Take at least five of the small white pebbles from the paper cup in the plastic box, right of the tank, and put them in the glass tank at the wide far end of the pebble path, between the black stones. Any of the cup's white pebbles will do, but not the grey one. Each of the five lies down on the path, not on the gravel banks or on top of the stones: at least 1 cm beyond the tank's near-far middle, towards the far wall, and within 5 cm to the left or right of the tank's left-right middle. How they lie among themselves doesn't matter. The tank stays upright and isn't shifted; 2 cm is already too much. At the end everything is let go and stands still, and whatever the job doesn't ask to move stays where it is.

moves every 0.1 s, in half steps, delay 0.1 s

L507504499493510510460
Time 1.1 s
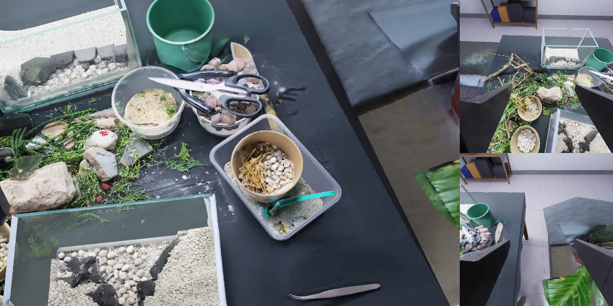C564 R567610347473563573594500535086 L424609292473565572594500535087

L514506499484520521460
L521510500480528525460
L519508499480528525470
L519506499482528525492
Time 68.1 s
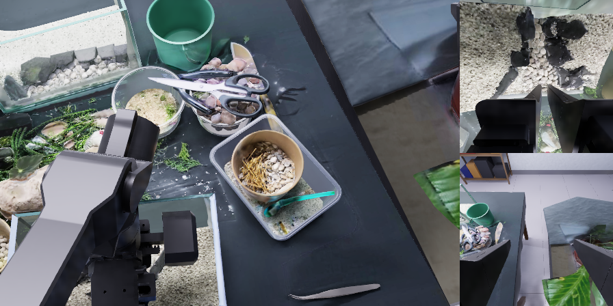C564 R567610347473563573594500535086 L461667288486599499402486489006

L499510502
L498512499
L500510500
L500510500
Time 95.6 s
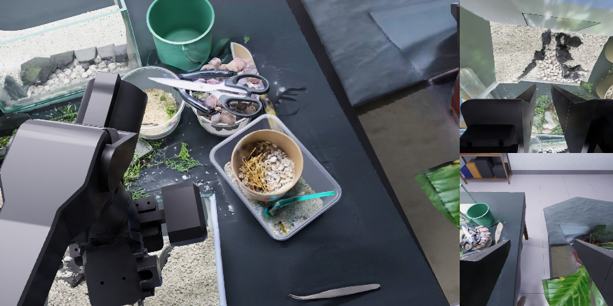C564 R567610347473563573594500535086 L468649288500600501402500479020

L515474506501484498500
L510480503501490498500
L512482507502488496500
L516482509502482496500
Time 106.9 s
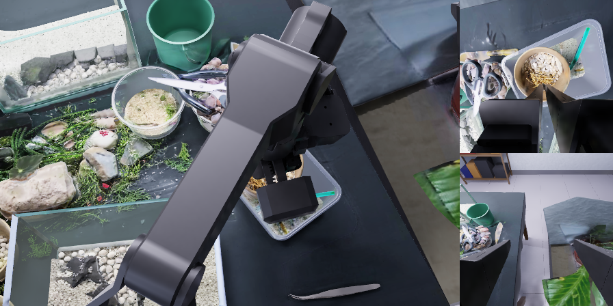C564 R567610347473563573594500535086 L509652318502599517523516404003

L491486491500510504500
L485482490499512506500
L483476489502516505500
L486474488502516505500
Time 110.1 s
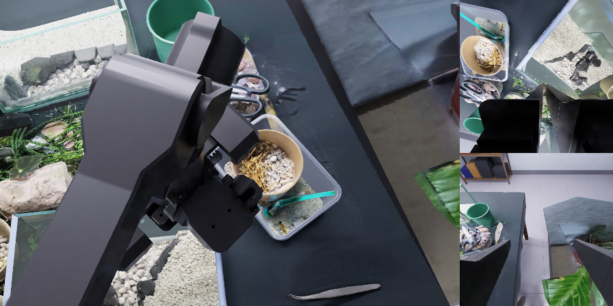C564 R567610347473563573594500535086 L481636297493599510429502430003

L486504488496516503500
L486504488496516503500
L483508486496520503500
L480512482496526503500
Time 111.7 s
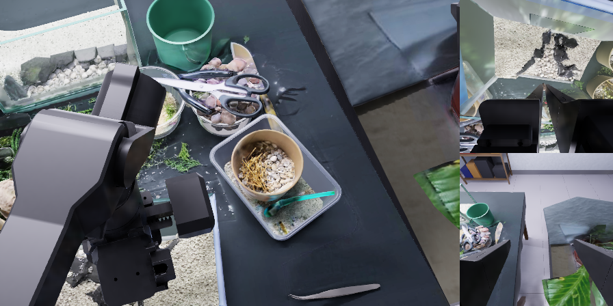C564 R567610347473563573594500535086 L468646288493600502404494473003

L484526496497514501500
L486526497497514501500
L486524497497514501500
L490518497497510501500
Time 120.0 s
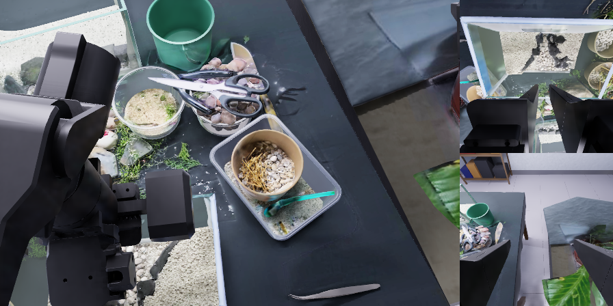C564 R567610347473563573594500535086 L466632287501600506401501489015

hold
hold
hold
hold
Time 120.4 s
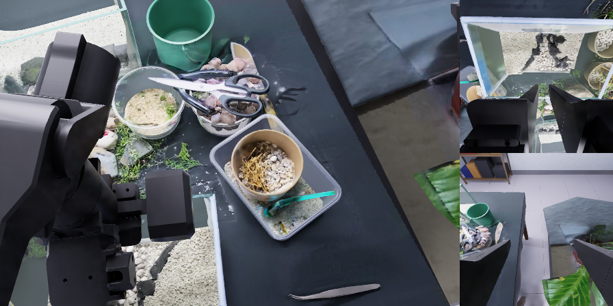C564 R567610347473563573594500535086 L466632287501600506401501489015

hold
hold
hold
hold
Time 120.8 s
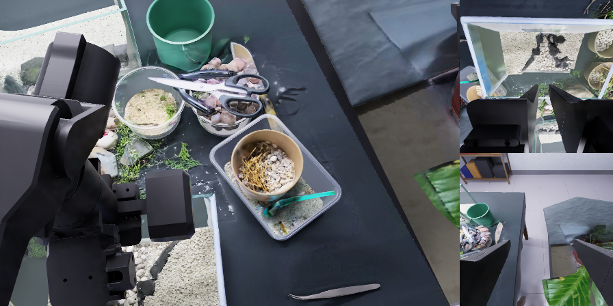C564 R567610347473563573594500535086 L466632287501600506401501489015

done
